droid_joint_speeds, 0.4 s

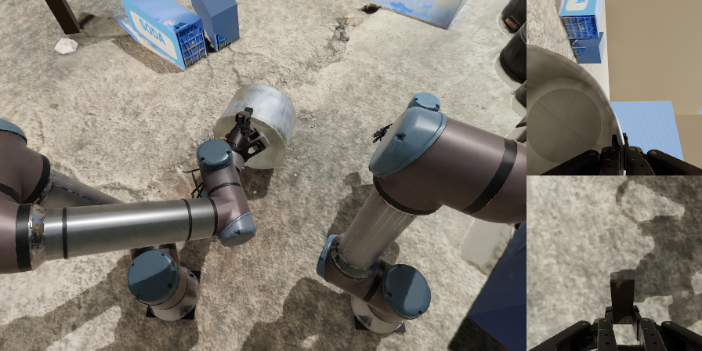R joints 63 -82 124 -128 -93 -28, 436 -388 54, -8 -1 -100, -4 100 -1, 26. L joints 22 -109 134 -24 33 -90, 465 103 294, 98 -20 -2, 2 -2 100, 4. Camera -154 32 944, 52 2 -85, 5 -100 1

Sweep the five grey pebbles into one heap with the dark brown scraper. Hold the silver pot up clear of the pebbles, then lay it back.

[0.00, 0.00, 0.00, 0.00, 0.00, 0.00, 1.00, 0.01, 0.01, 0.00, 0.00, 0.01, 0.00, 1.00]
